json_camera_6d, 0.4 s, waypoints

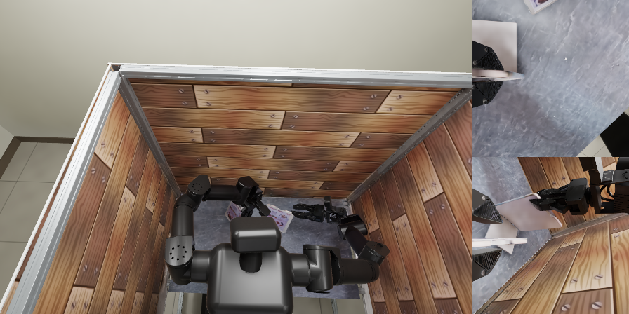R 331 300 1410, -89 -3 45, 37 -62 69, 33. L 57 353 1440, -14 74 66, -79 32 -53, 14. Camera 1630, 1 -51 -86
{"right": {"position": [0.331, 0.300, 1.410], "rotation": [-0.256, -0.781, -0.570, 0.366, -0.624, 0.691], "gripper": 0.033}, "left": {"position": [0.057, 0.353, 1.440], "rotation": [0.601, 0.593, -0.535, -0.786, 0.319, -0.529], "gripper": 0.014}}

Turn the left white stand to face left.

{"right": {"position": [0.331, 0.300, 1.410], "rotation": [-0.256, -0.781, -0.570, 0.366, -0.624, 0.691], "gripper": 0.034}, "left": {"position": [0.059, 0.356, 1.438], "rotation": [0.353, 0.708, -0.612, -0.911, 0.108, -0.399], "gripper": 0.000}}
